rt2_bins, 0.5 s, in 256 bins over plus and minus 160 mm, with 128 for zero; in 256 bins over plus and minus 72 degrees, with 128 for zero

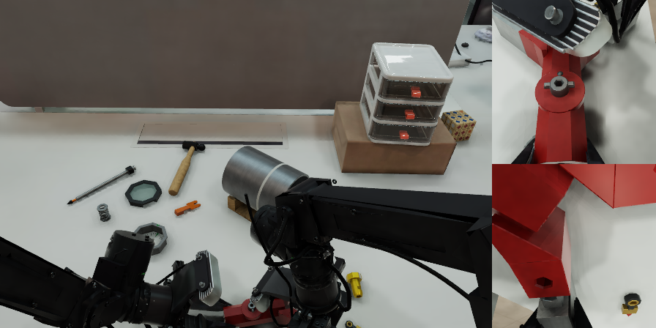R 258 -116 25, -15 -22 -96, 83 -55 -1, 18. L 292 34 20, 14 -86 -49, -99 -16 0, 32. Camera -43 1 606, 77 0 -63, 0 -100 0

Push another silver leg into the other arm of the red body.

0 130 127 129 128 128 128 255 128 128 128 128 128 128 255
